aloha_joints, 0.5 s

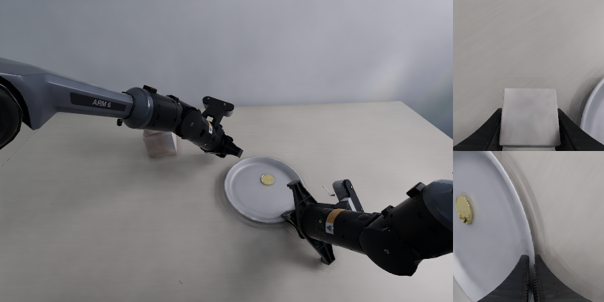R joints 25 101 -14 1 -34 90, 248 -149 15, 56 34 -75, -65 -39 -66, 2. L joints -37 124 -80 4 15 -3, 437 0 56, 51 -32 -80, -57 -82 -3, 38. Camera 16 -16 443, 72 1 -69, -1 -100 -2
[-0.639, 2.156, -1.393, 0.068, 0.254, -0.058, 0.38, 0.443, 1.767, -0.238, 0.019, -0.595, 1.576, 0.02]

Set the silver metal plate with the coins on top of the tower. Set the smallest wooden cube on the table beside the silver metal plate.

[-0.614, 2.291, -1.460, 0.070, 0.020, -0.067, 0.00, 0.443, 1.767, -0.238, 0.019, -0.595, 1.576, 0.00]
